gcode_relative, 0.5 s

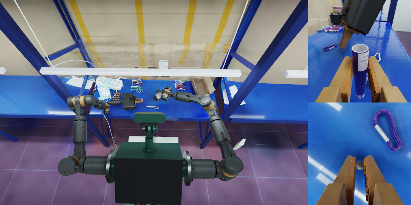R 646 -41 24, 37 25 -89, 57 -82 0, 7. L 564 107 80, 21 -97 -15, -98 -21 1, 12. Camera -168 -45 1219, 53 3 -85, 3 -100 -2

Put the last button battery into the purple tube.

T1 G91 G1 X-49.4 Y67.7 Z54.7 A0.2 B0.2 C-0.2 S5.0
T2 G91 G1 X0.0 Y0.0 Z0.0 A0.0 B0.0 C0.0 S0.0
